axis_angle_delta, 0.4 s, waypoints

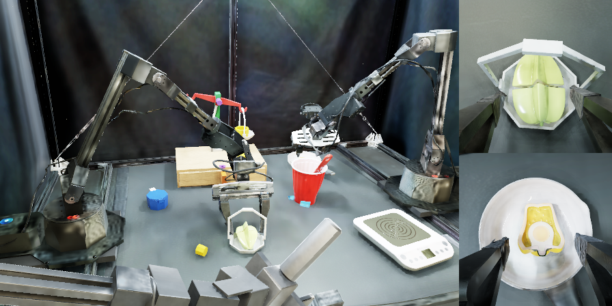R 283 -234 52, 64 -9 -76, -14 -99 0, 58. L -69 83 31, -78 9 -62, 12 99 0, 59. Camera -745 287 525, 90 -21 -39, -23 -97 1

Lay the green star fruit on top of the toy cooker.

right position: -0.4 2.0 2.2; rotation: -0.23 -0.97 0.12 1.5; gripper: 2.4
left gripper: 2.9
